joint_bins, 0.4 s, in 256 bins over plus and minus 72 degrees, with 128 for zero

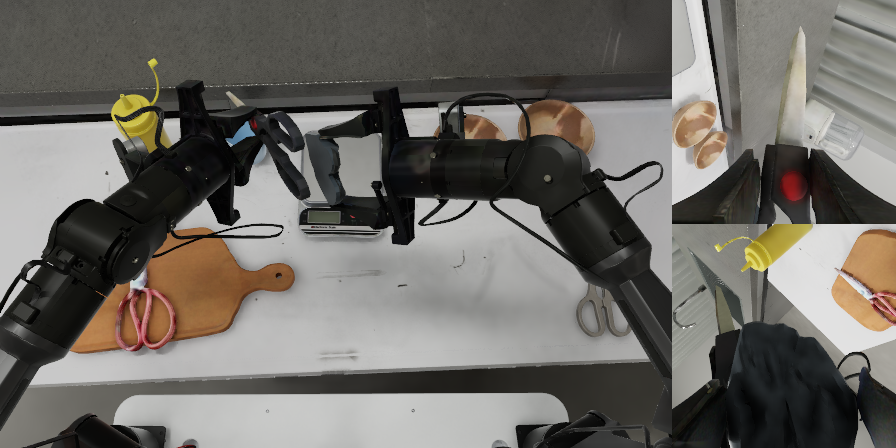R joints 26 80 -79 49 52 69, 285 1 343, 28 84 -47, -70 -15 -70, 74. L joints -28 69 -66 -2 25 -110, 338 99 343, 79 -44 -43, 52 11 85, 27. Camera -3 -4 863, 39 1 -92, -1 -100 -1

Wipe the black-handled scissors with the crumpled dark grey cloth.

139 121 130 116 122 143 84 128 128 128 128 128 128 0
